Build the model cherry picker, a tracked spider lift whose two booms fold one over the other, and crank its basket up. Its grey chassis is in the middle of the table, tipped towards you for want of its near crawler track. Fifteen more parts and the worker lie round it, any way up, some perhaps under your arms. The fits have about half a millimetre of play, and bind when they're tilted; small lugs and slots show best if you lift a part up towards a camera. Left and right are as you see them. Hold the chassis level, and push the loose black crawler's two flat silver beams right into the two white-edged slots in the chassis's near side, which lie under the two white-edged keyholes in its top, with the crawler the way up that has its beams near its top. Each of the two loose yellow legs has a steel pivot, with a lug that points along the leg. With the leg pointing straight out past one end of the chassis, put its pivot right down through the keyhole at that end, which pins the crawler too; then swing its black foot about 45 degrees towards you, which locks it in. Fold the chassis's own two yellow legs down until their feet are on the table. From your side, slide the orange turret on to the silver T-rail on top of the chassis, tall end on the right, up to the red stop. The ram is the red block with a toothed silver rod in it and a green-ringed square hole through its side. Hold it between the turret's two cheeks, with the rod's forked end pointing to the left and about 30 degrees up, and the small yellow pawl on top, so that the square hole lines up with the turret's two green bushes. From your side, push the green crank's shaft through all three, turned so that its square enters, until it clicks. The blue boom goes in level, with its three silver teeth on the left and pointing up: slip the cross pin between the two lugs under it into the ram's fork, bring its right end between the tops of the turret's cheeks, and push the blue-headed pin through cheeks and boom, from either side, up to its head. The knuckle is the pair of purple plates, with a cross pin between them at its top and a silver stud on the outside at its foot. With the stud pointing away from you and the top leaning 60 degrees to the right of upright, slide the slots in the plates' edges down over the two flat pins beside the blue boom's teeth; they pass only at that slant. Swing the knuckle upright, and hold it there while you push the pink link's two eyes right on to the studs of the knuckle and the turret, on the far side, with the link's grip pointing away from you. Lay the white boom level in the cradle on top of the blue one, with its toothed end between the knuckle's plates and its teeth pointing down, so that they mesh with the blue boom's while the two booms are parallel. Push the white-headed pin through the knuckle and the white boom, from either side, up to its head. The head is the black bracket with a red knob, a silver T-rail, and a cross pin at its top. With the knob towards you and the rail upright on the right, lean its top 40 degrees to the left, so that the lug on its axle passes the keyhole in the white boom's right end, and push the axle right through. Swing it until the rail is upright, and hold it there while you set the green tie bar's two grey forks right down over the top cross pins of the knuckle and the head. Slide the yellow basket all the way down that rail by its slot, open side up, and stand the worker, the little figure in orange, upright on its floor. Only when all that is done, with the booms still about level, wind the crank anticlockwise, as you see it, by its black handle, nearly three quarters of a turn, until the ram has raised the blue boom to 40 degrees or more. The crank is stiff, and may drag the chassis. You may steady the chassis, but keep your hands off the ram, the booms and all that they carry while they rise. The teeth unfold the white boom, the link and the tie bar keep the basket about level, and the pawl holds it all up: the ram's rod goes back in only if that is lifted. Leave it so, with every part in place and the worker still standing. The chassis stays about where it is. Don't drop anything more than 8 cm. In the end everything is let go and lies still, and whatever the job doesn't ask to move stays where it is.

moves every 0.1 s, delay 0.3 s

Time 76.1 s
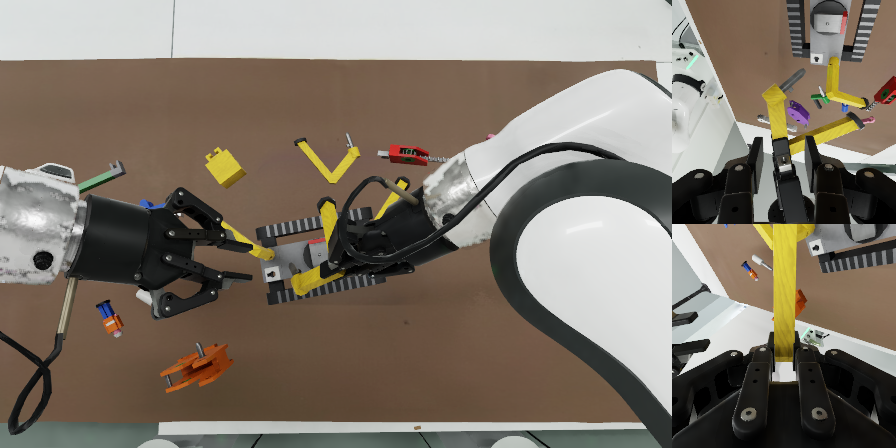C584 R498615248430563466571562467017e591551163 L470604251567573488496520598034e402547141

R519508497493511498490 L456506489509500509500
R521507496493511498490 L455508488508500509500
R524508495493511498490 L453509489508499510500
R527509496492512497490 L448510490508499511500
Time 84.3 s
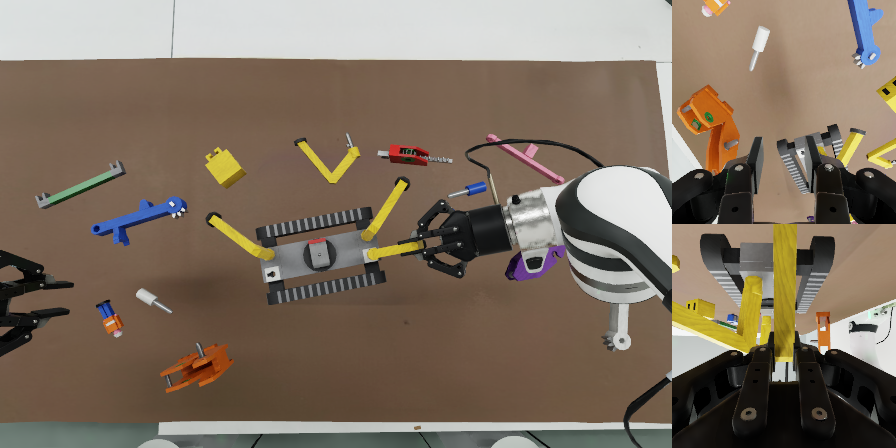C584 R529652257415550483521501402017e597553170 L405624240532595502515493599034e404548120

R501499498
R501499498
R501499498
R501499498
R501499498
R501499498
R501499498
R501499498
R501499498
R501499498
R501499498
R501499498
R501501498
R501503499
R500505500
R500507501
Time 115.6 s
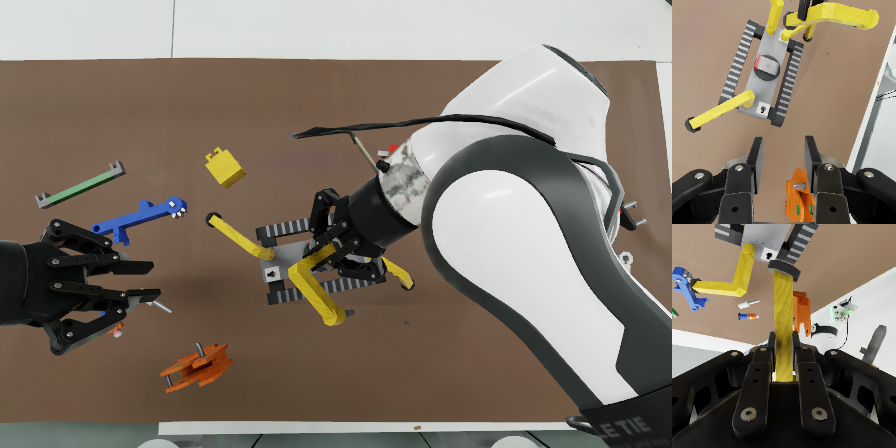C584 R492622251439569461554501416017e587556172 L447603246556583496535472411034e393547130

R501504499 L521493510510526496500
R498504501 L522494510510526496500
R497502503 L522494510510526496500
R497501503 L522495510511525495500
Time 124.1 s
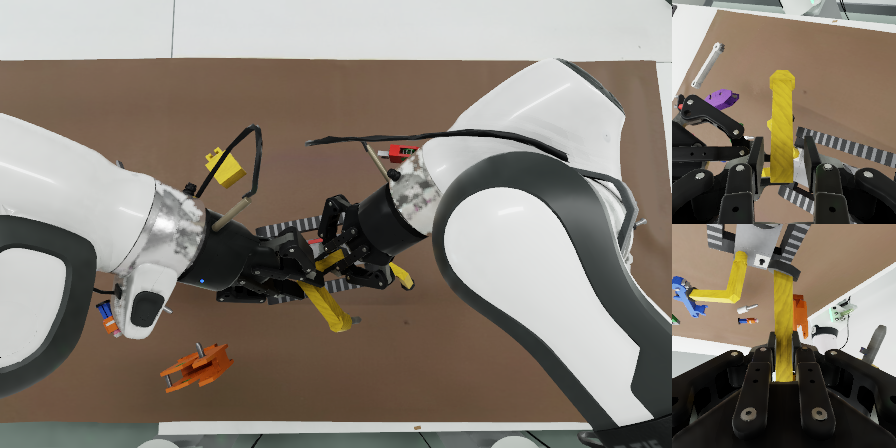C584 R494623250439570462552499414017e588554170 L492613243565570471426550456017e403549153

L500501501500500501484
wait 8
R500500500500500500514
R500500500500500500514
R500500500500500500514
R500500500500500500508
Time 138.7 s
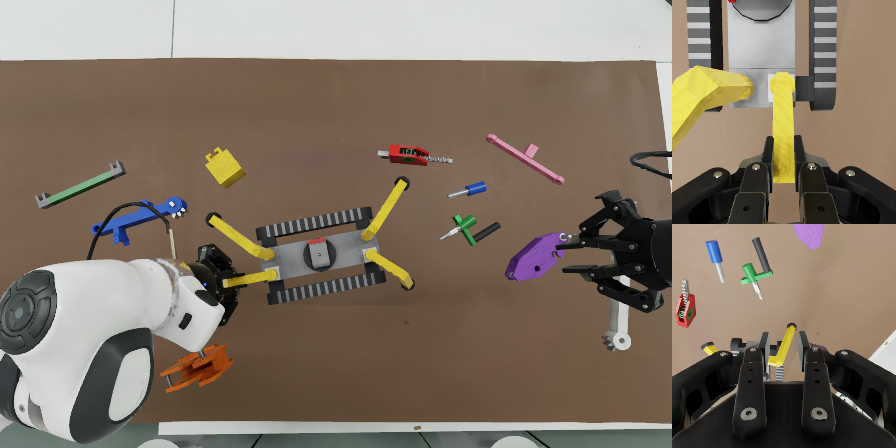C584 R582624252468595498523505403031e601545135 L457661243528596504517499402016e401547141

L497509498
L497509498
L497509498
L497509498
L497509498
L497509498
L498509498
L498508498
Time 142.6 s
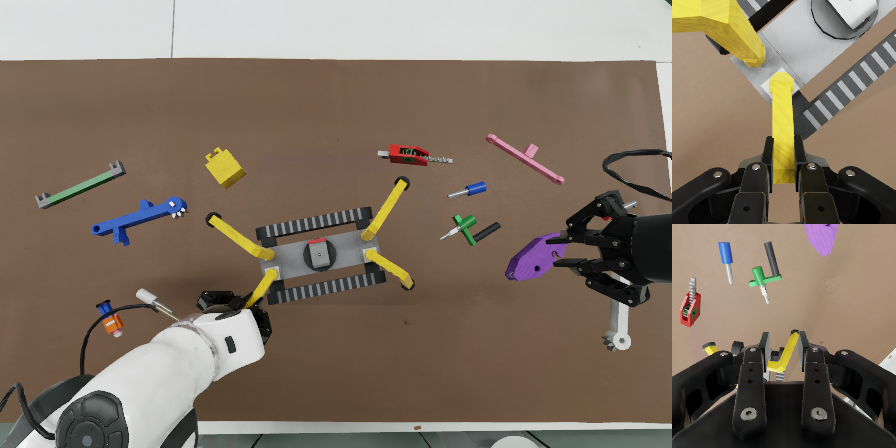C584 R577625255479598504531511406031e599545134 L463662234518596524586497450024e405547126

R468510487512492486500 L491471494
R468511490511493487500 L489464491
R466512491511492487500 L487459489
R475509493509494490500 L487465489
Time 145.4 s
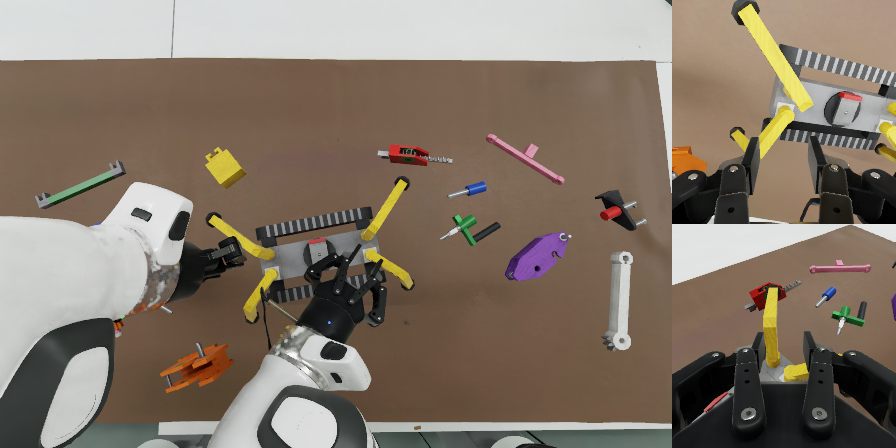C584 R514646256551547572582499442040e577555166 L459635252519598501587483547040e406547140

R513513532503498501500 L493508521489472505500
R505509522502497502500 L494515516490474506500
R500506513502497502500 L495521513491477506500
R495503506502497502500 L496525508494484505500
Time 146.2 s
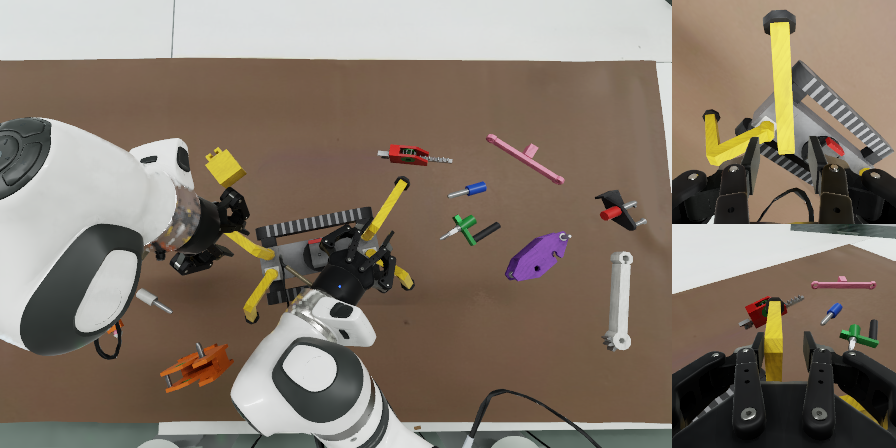C584 R521652267554542573581497441040e575560174 L460645260517598489560498580040e404550159

R495502500 L493511502503496505500
R498502500 L493511502503496505500
L493511501503497505500
R502501500 L494511501503497504500
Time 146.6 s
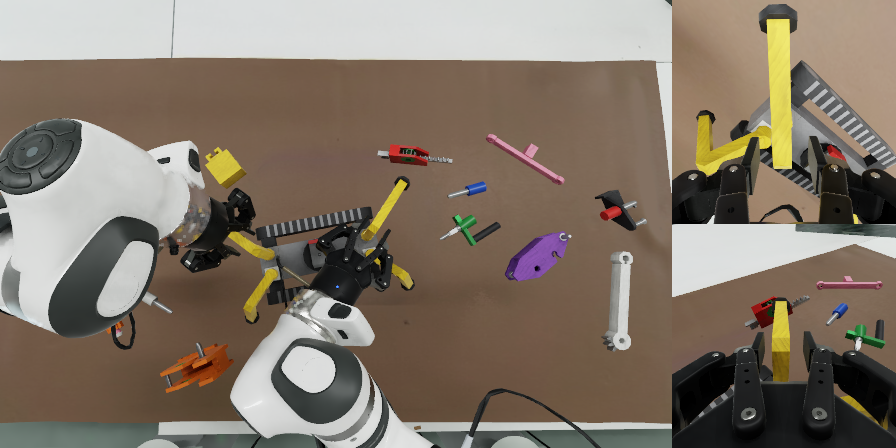C584 R518652268552542575582499443040e575560174 L461649260518598488559499581040e404551162

R502500500 L494511502502497504500
R502500499 L494511502502497504500
R502500499 L494508502502497504500
R501500498 L494505503503497504500
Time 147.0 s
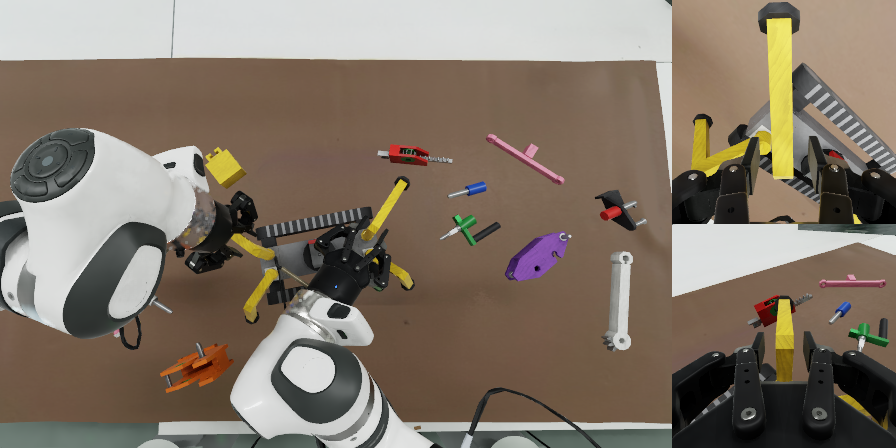C584 R518652268551542575582500443040e576560175 L461652260518598488559499581040e404551162

L493502503503497505500
L493501502503497505500
R501498500 L493501502503497505500
R501498500 L493500502503497504500
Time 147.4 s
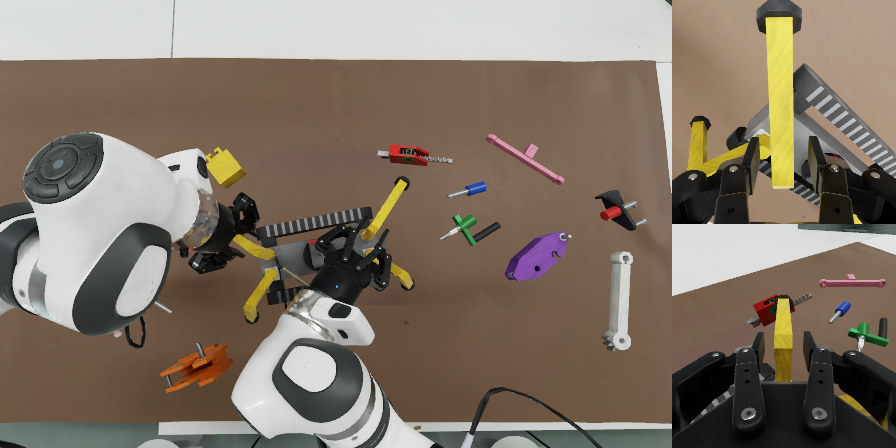C584 R518653268551542575583499444040e576560175 L461654260518598488559499581040e404552163

R501498500 L494500501502498503500
R501498500 L494499500501498502500
R501498500 L495499500
R501498500 L496498500
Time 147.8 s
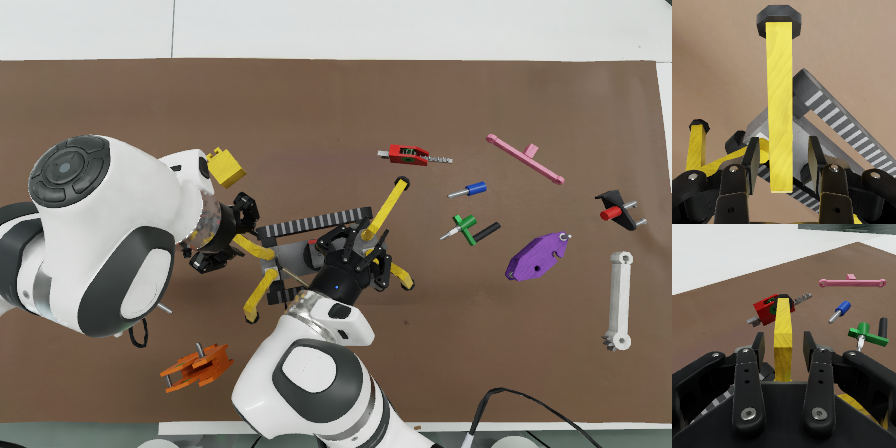C584 R518653268551542575583499444040e576560175 L461654261515598490557500582040e404552163

R501498500 L496498499
R501498500 L497498499
R501498500 L498498498
R501498500 L499498498
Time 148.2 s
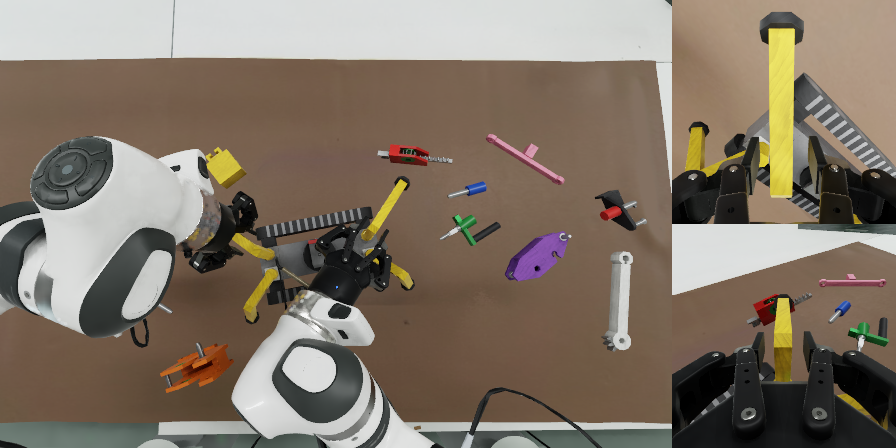C584 R518653268551542575583499444040e576560175 L460655261515598490556500583040e404551163

R501498500
R501498500
R501498500
hold
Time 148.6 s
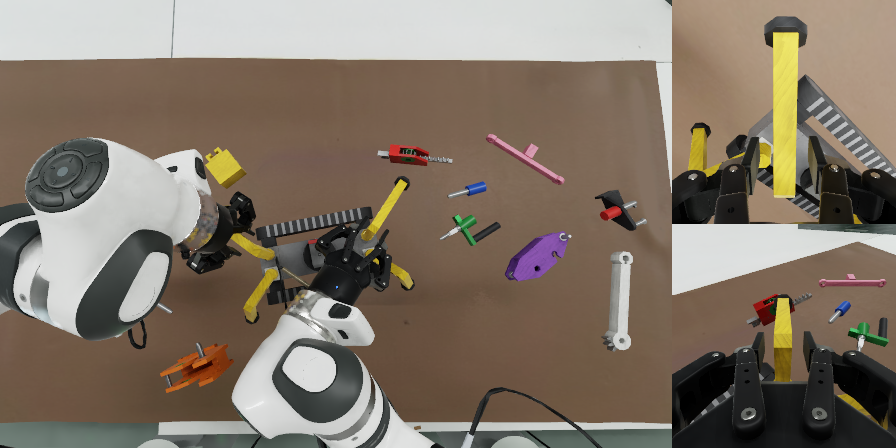C584 R518653268551542575583500444040e576560175 L459654260514599491556500583040e404551162

hold
hold
hold
R500501500500500500460 L501500500500501500460
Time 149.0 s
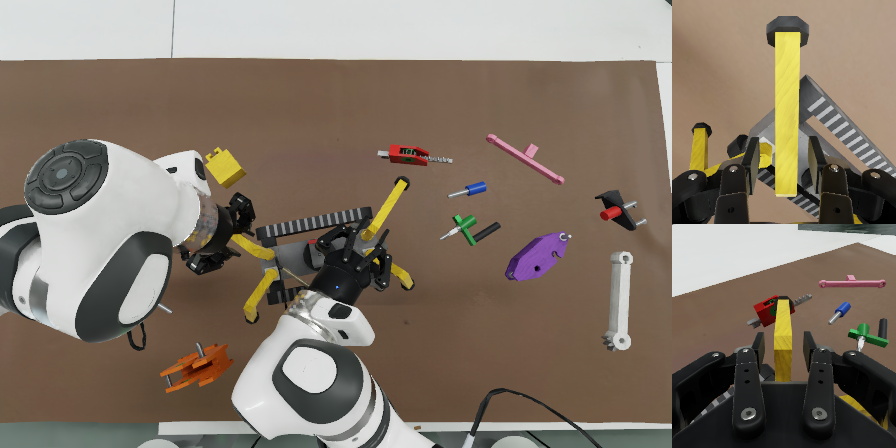C584 R519652268551542575583500444040e576560174 L459654260514599491556500583040e404551162

R500501500500500500460 L501500500500501500460
R500500500500500500461 L501500500500501500461
R499500500500500500475 L501500500500501500478
R501500499500501500483 L500501500500500500484
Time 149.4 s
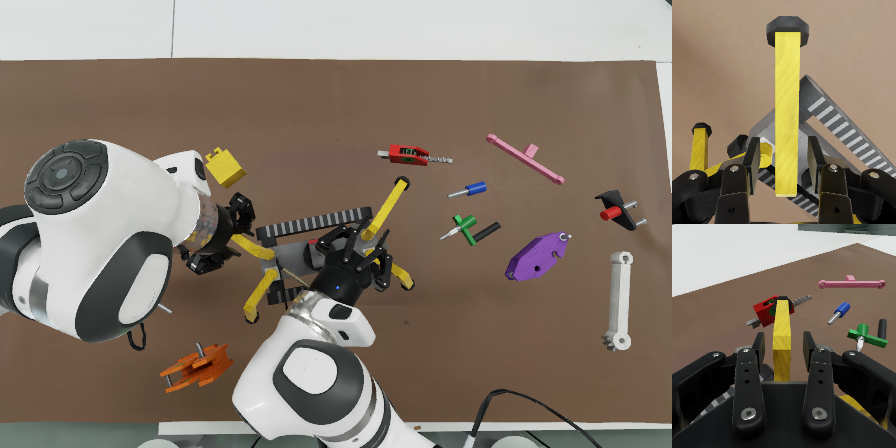C584 R519652268551542575583500444025e576560174 L459654260514599491556500583022e404551162

R501500499500501500483 L500501500500500500484
R501500499500501500483 L500501500500500500484
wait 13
R504501502494501504490 L497503502496501494490
R506503506488501507490 L494505504492501488490
R508504509483501511490 L492507506488501483490
R510506511479500513490 L490509507486501480490
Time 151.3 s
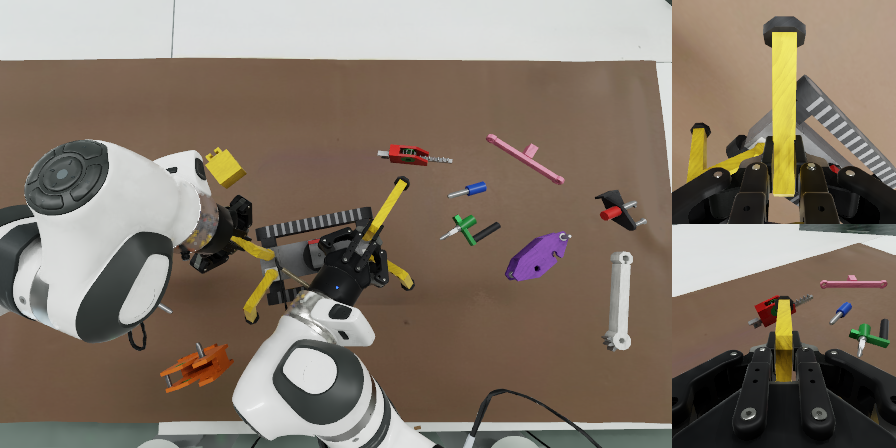C584 R518652268551542575583500444017e577559174 L459654260514599491556499583016e404551162

R510507512478499513490 L490510507484501480490
R509508511478499513490 L491511506483501480490
R509508510479499513490 L491512506483501480490
R508509510479499512490 L492512505483502479490
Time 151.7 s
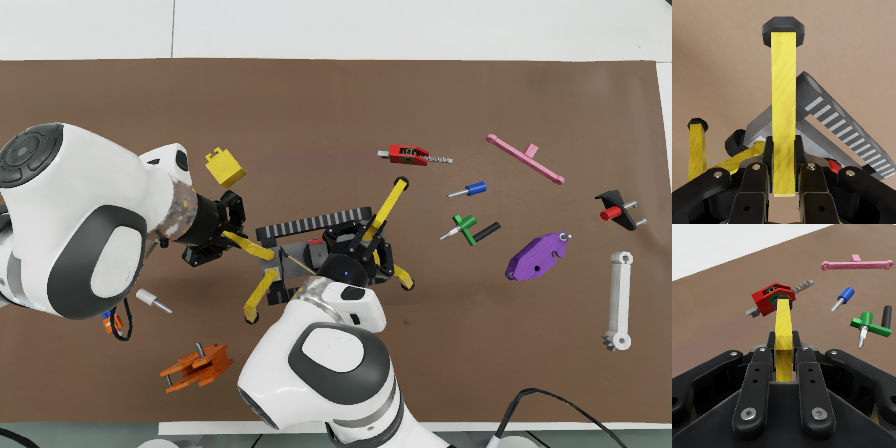C584 R520654271546560566582501443017e580558173 L457656262531594483556497583016e401553167

R508510509479498512490 L493512505483502479490
R508510509479498512490 L493513504483502479490
R507511508479498513490 L494513504483502478490
R507512508480498512490 L495513503483502478490
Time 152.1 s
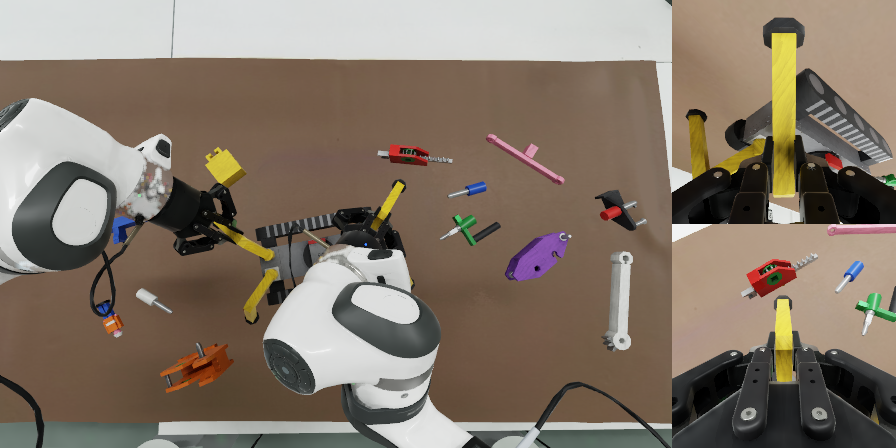C584 R522656274536577552582501442017e585556173 L454660264547583471555498583016e396558176

R505509507485498509490 L496509503487502484490
R504509508487497507490 L496507502489502486490
R504509508487497507490 L497505502490502487490
R503508507489497505490 L498501501492501490490
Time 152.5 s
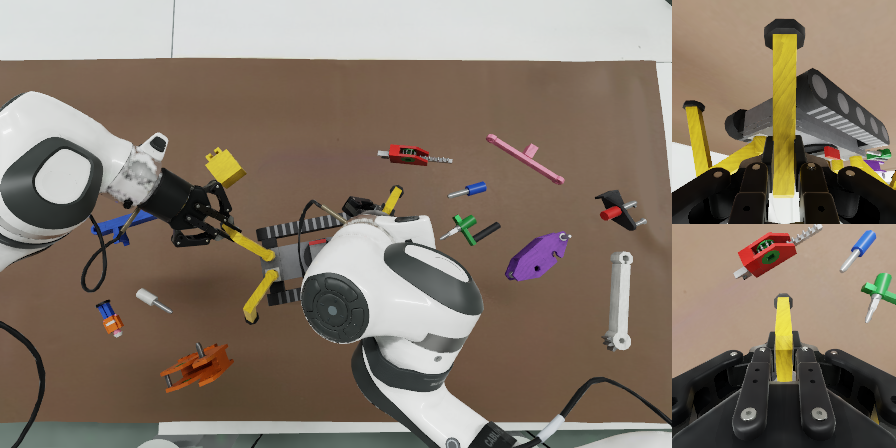C584 R524658275526589537581501442017e589557175 L453664265561568460555499583017e390564186

R503508506490497505490 L498500501493501490490
R503508506490497505490 L498500501493501490490
R503508506490497506490 L498501501493501489490
R503509506489497506490 L498501501492501489490
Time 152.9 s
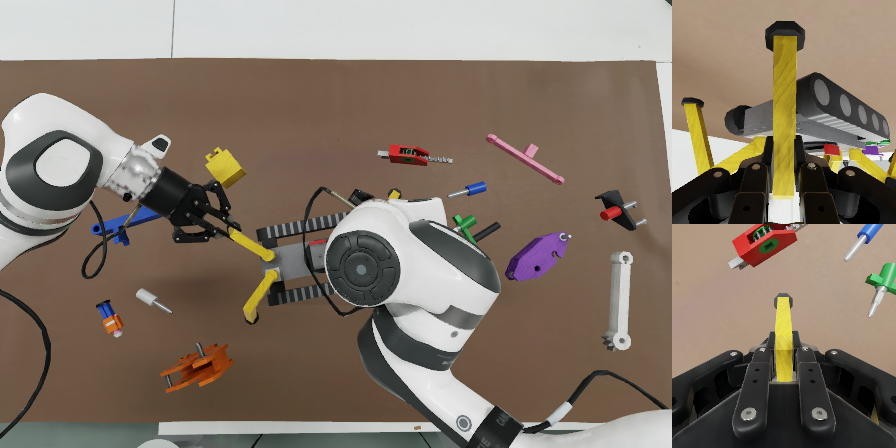C584 R525660276521593530581501441017e591558177 L452667265567560456555500583017e386570191

R503509506489497506490 L497502501492501488490
R503509506489497506490 L497504501492502488490
R502508506491497505490 L497504502494502490490
R502507505493497504490 L497505502495502493490
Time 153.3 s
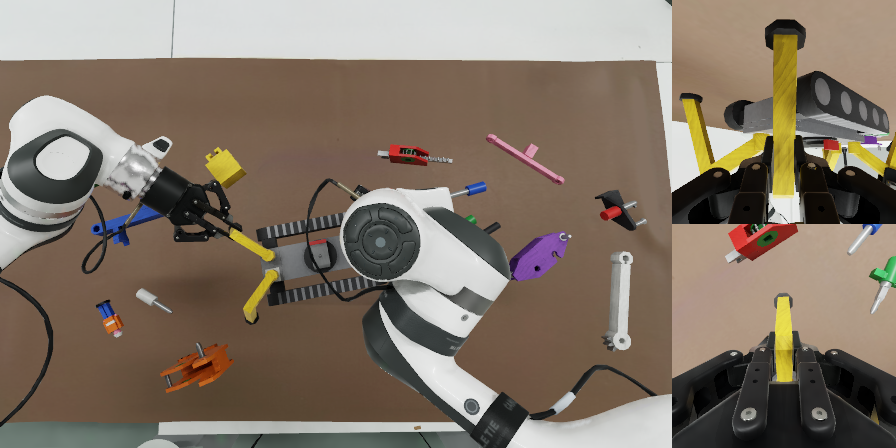C584 R525661277516596524581501441017e592559179 L452667265571553453555500583017e384573194

R501506504494497502490 L497505502497501495490
R501505504495497502490 L497505502498501497490
R501505504496497502490 L497505502498501497490
R501504504496497502490 L497505502498501497490
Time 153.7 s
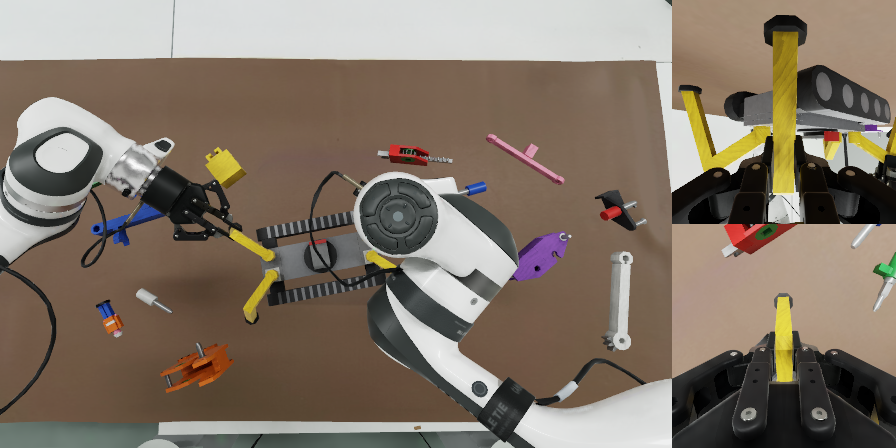C584 R525662277513597519581501441017e593560181 L452667265573547451556500583016e383576196

R501504504496497501490 L497505502498501497490
R501504504497497501490 L497505502498501497490
R501504504498497501490 L497505502498501497490
R501504504 L497505502498501497490
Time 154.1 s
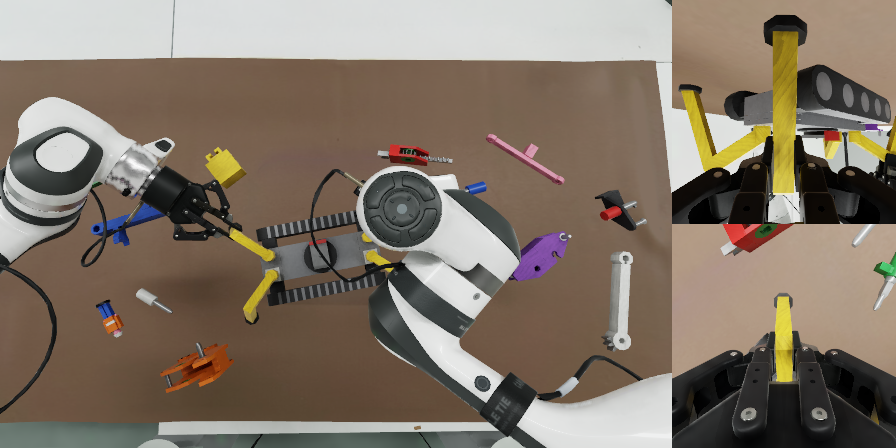C584 R526662277512598517581500442017e594560182 L452667265573547451556500583016e383576196

R501504504 L497505502498501497490
R501504504 L497505502498501497490
R501504504 L497505502498501497490
R501502502501500500490 L498502501499500499490
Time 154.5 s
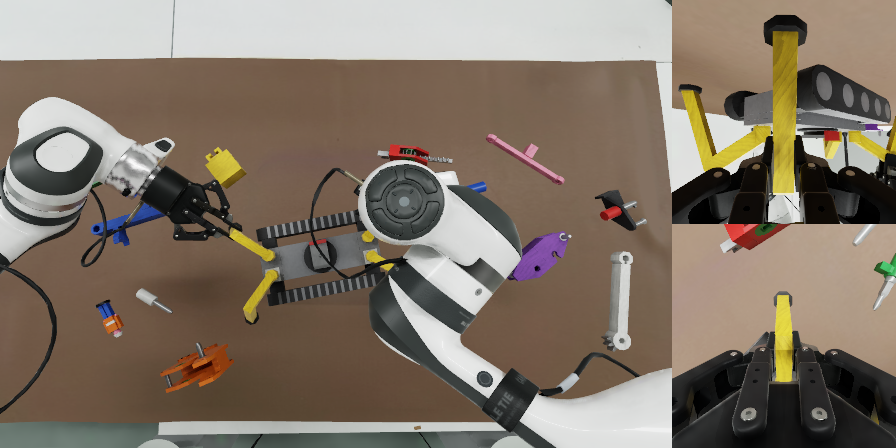C584 R525662277512598516582500443017e594561182 L452667265573547451556500583016e383576196

R500500500502501499490 L500499499500500500490
R500500500502501499523 L500499499500500500524
R500500500502501499523 L500499499500500500524
R500500500502501499523 L500499499500500500524
R499499501502501500515 L500499500500500500514
R497499501 L500498502
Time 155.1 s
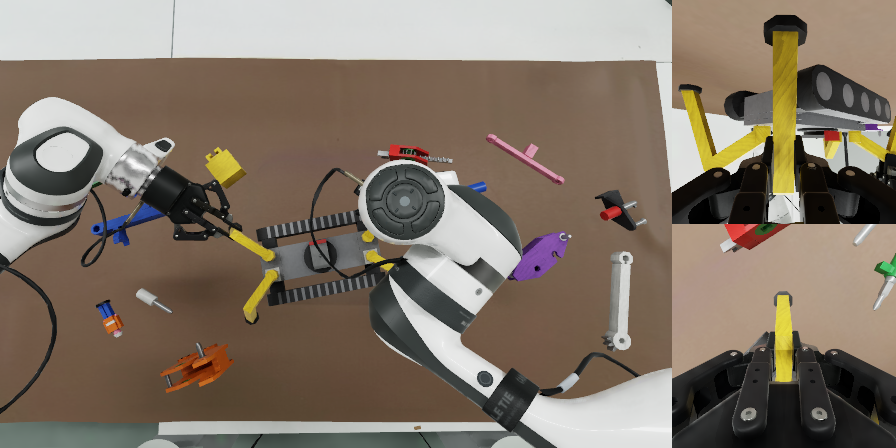C584 R526662277512598516582499442025e595561182 L453667265573547451556500583026e383576196

R497499502 L500498502
R497499502 L500498502
R498499502 L500498502
R498499501 L500498502
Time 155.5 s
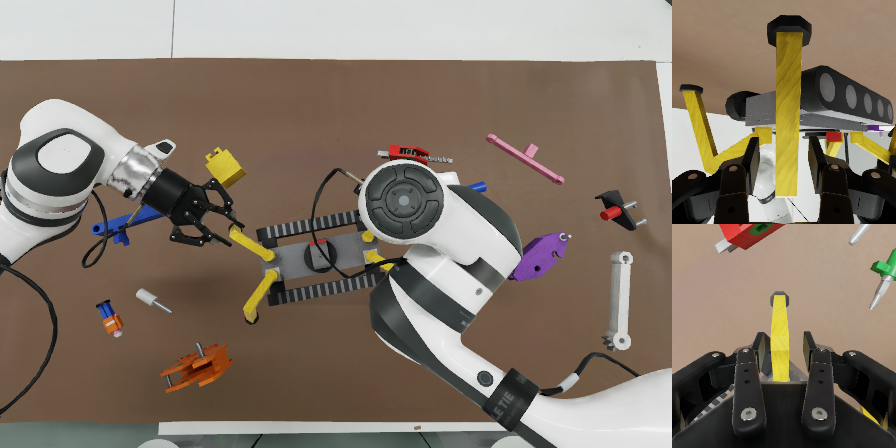C584 R526662277513598515581499441040e595561182 L453667265573547450556500583040e383576196

L500498502
L500498502
R501498500 L500499502
R501489499 L493495506
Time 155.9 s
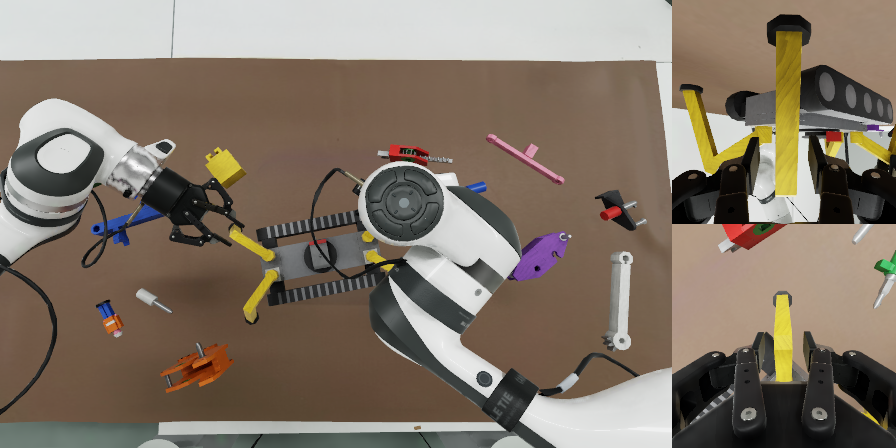C584 R525663277512598517581500442040e594561182 L453667265573547450556500583040e383576196

R500479497 L485491511
R498466493 L475484517
R497456489500500499500 L466479519499500501500
R498461488 L469482515
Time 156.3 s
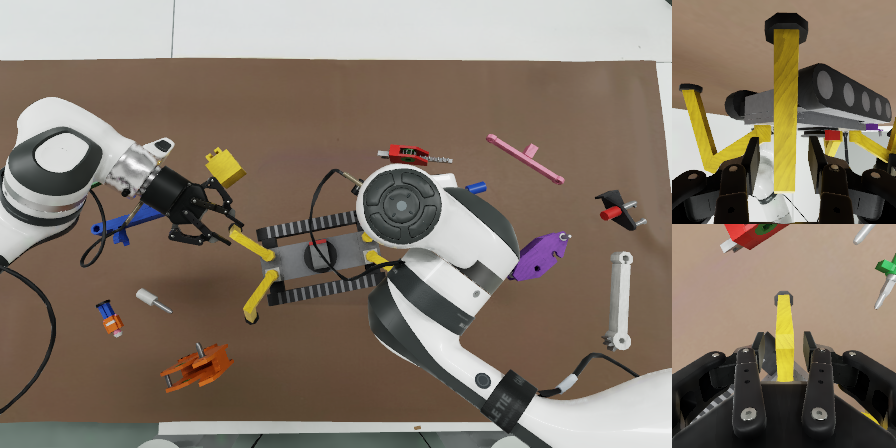C584 R525662277512598518581500442040e594560181 L452666266573548452555499583040e383576196

R501462478500499497500 L474487508497498506500
R504464470501498495500 L481491502495496510500
R507464462502497493500 L484493496494495514500
R508473466501498494500 L489494494495496512500
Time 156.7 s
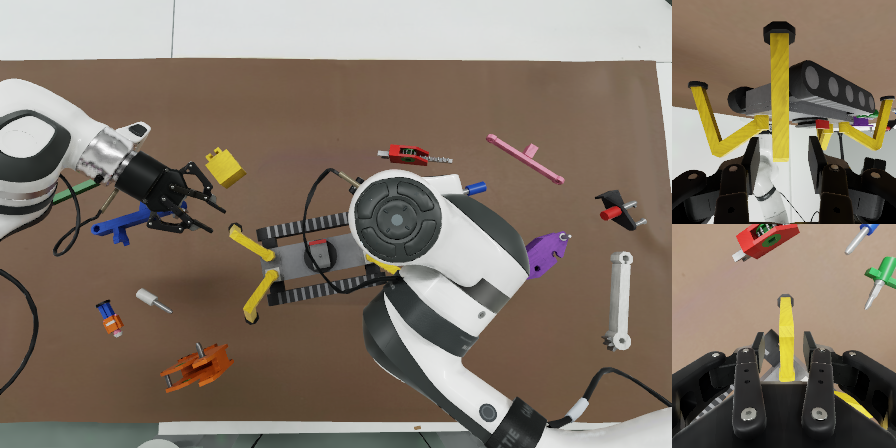C584 R524651276515596522581501442040e593557176 L443660272574550454554498584040e381575195

R514474463501499494500 L490494490496496514500
R518474461500500495500 L490497486495495516500
R521472458500501495500 L490498483495494518500
R519476465500501496500 L492500484496495515500
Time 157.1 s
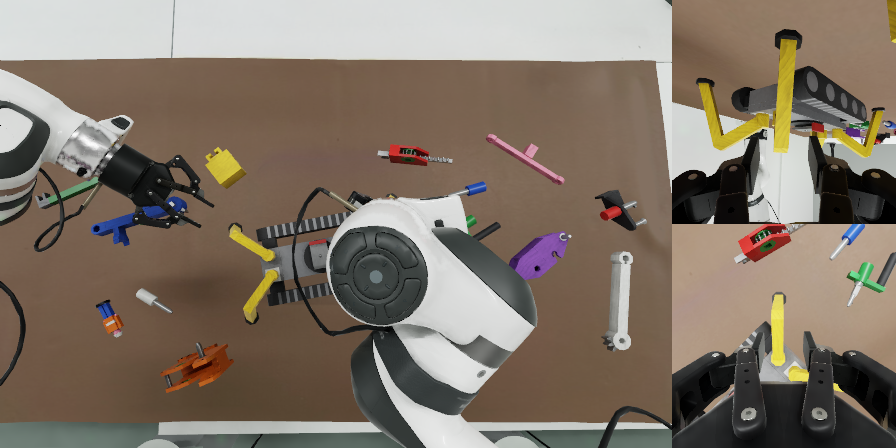C584 R524642269520594528583499444040e590552165 L440657273571555456550505587040e382573193

R523475464500502497500 L492500482497494515500
R526476463499503499500 L491500479497493516500
R530474461499504499500 L490501476496492518500
R527478468499503499500 L492501479496494515500
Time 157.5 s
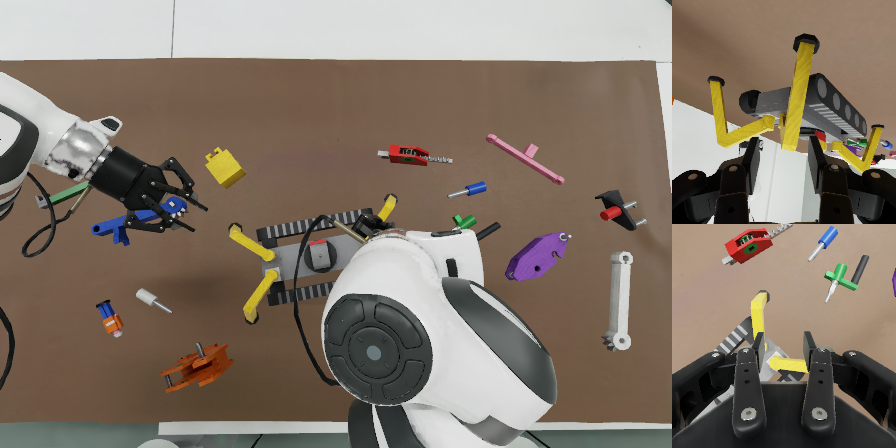C584 R527635260525592530581497442040e588548152 L438655270565563457544514588040e385567188

R529478468499504501500 L492500476497494516522
R531479466499505503500 L492500474497493517522
R534478464498506505500 L491500472497492518521
R527482469498505504500 L492500475498493515508
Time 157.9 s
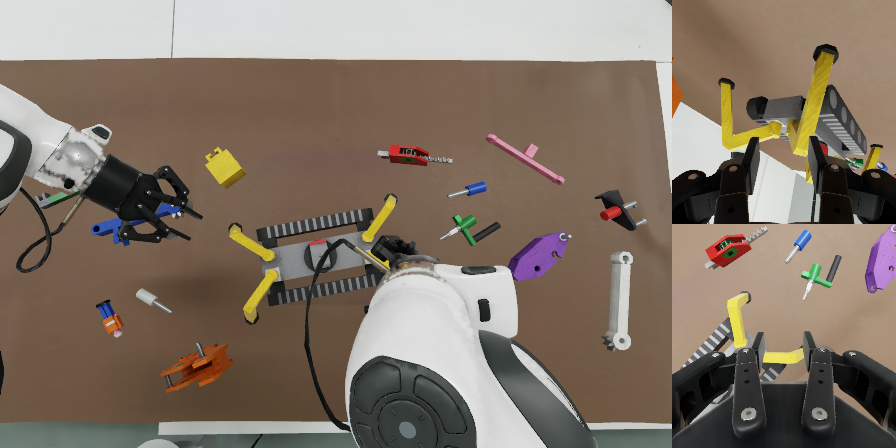C584 R534629252527592530579497438040e586547137 L437654266559570459537521590040e388562182

R528483469498506506500 L492500472498493515500
R529485468496507509500 L491500469498492516500
R534485467495508511500 L490500465498491518500
R525488474496506509500 L492501471499493515500
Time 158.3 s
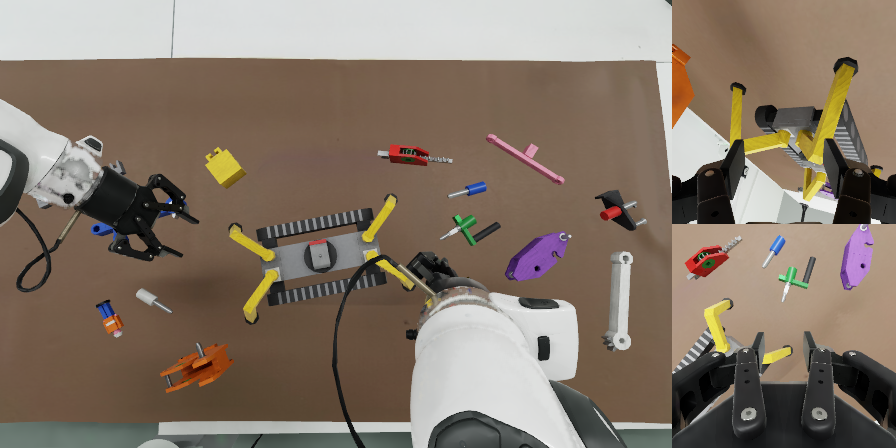C584 R544624246527592528573499432040e585548124 L435652260552577462528527592062e392557174

R526490476496507512500 L492499465500492517500
R527492476495509514500 L491499459500490519500
R524494478494508514500 L491500461500491518500
R525494482494508515500 L491499455502490518500
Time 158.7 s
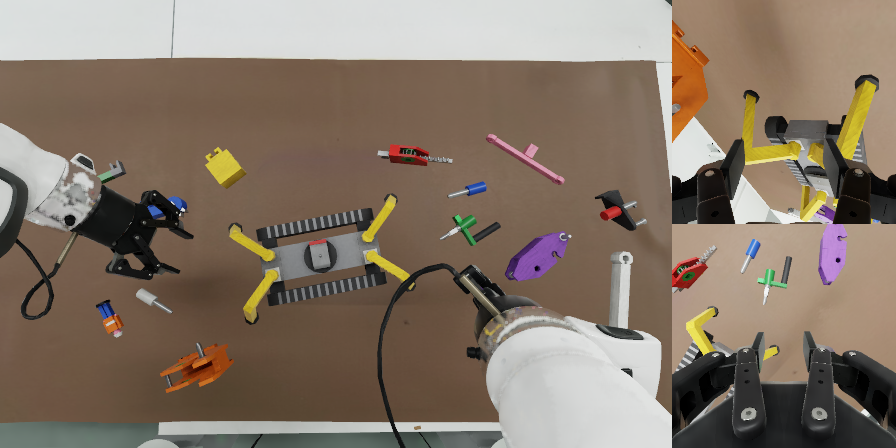C584 R555621241523594524566503425040e586549115 L434651253543583464518531593062e396552165

R523496484494508517500 L491499451503489519500
R518497486494507516500 L491500454504490518500
R517498490494507517500 L491501450505490519500
R514498493493507517500 L492502448507489519500
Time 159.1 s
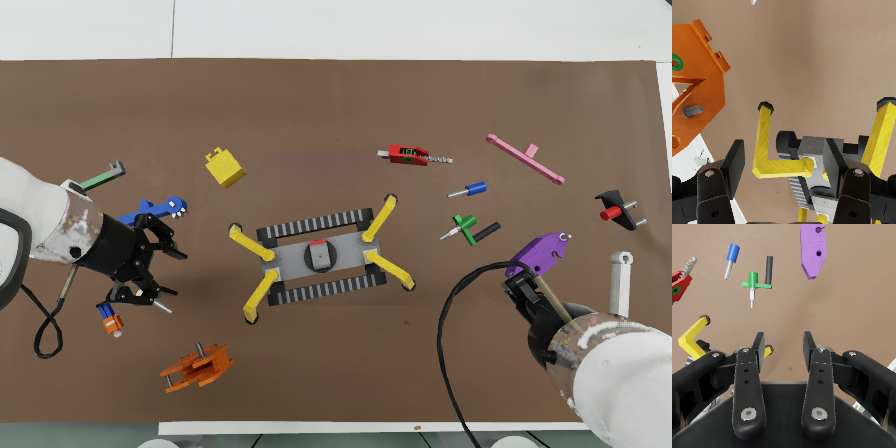C584 R566619237514597518555507417040e588550110 L433650243533589468504532595062e401549152

R513498495494507517500 L492503449507489518500
R512499500493507517500 L491504447509489517500
R510500504493507518500 L490505446511489517500
R508502507492506518500 L490505447512489516500
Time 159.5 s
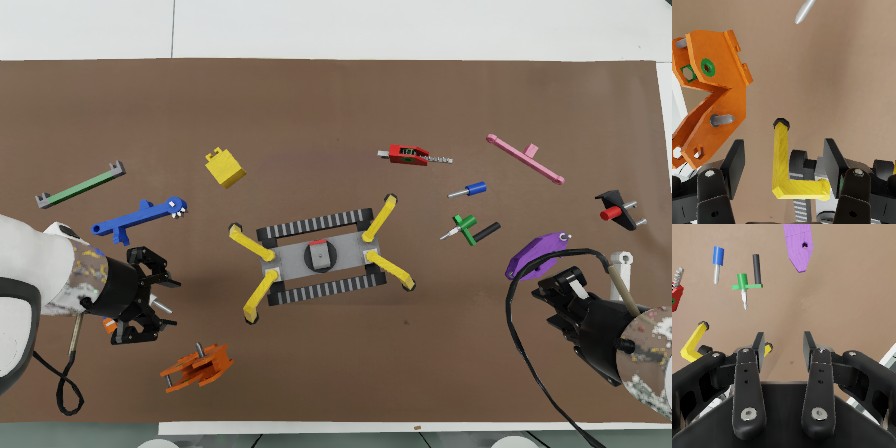C584 R574620236503599513544510411040e590550110 L432650230521594475491527596062e407548133

R506504513491505519500 L492508446514488514500
R504505519491505520500 L493511448515487511500
R501504522491504520500 L494512452516488508500
R497500520493502516500 L495510464513490506500
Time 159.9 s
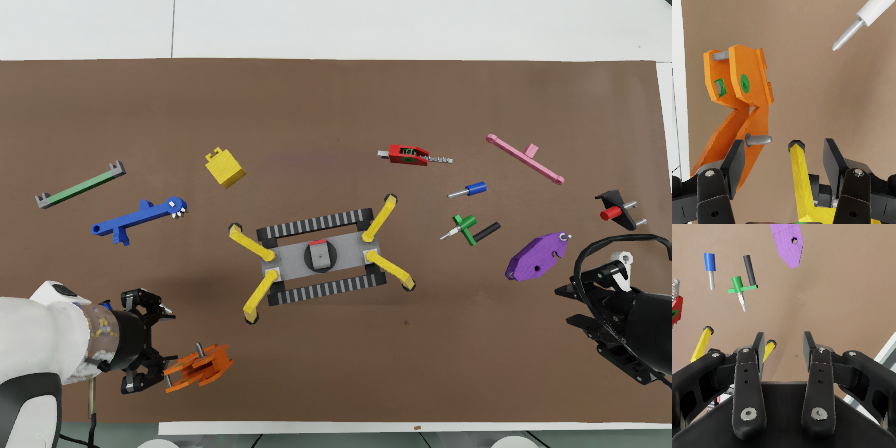C584 R580620237491599509533511406040e591549112 L430650217508599485479517596062e412552111

R494499523494500513500 L495514474509492504500
R490498525495499511500 L497517483505493502500
R489498525495498511500 L499520488503494501500
R489498524495498510500 L501520490501494500500
